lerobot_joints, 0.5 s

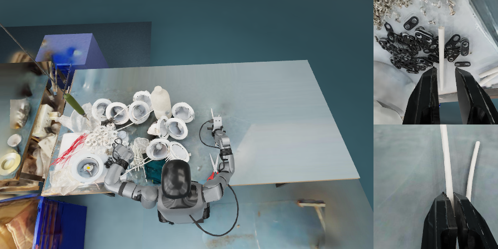R joints -49 -37 4 17 50 60 -13, 431 -219 27, 76 3 -65, 2 -100 -2, 5. L joints 105 123 103 -7 6 83 -81, 201 362 45, -12 34 -93, -58 -79 -21, 17. Camera -129 -23 1151, 46 -2 -89, -4 -100 0
{"right_j1.pos": -49.4, "right_j2.pos": -37.0, "right_j3.pos": 3.7, "right_j4.pos": 16.8, "right_j5.pos": 50.0, "right_j6.pos": 60.4, "right_j7.pos": -13.4, "right_grip.pos": 6, "left_j1.pos": 105.4, "left_j2.pos": 123.4, "left_j3.pos": 102.9, "left_j4.pos": -7.2, "left_j5.pos": 6.0, "left_j6.pos": 82.7, "left_j7.pos": -81.3, "left_grip.pos": 21}

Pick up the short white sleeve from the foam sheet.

{"right_j1.pos": -49.5, "right_j2.pos": -35.9, "right_j3.pos": 5.9, "right_j4.pos": 20.6, "right_j5.pos": 47.6, "right_j6.pos": 57.4, "right_j7.pos": -11.7, "right_grip.pos": 0, "left_j1.pos": 98.4, "left_j2.pos": 123.3, "left_j3.pos": 96.3, "left_j4.pos": -7.2, "left_j5.pos": -0.6, "left_j6.pos": 82.8, "left_j7.pos": -76.4, "left_grip.pos": 19}
